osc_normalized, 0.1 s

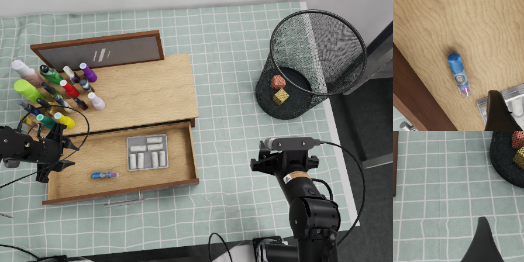R 254 -305 215, 71 -3 -71, -3 -100 0, 54. L 288 199 141, 7 -25 -97, 93 -34 15, 30. Camera 124 -103 842, 28 -3 -96, -9 -100 1

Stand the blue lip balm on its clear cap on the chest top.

[0.000, 0.000, 0.000, 0.000, 0.000, 0.000, -0.10, -0.017, -0.021, -0.068, -0.019, 0.084, 0.087, 0.38]
